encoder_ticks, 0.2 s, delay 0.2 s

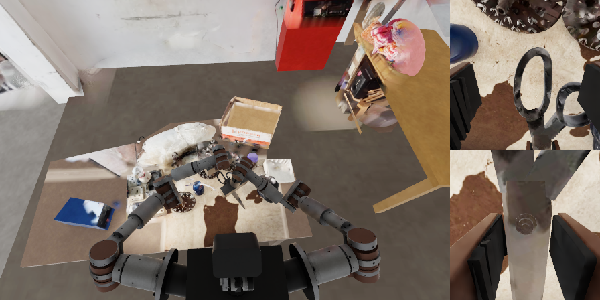R joints -48 100 54 -86 17 115 24, 380 -14 128, 13 7 -99, 53 -85 0, 27. L joints -144 -101 148 -74 -37 111 -104, 477 62 180, 8 6 -99, 48 -88 -2, 60. Camera -33 14 1336, 48 0 -88, -4 -100 -2
1504,3186,2666,1075,2245,3358,2323,27,411,899,3734,1201,1632,3310,860,60

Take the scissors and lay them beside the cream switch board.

1504,3186,2666,1075,2245,3358,2323,0,429,903,3746,1224,1646,3273,888,60
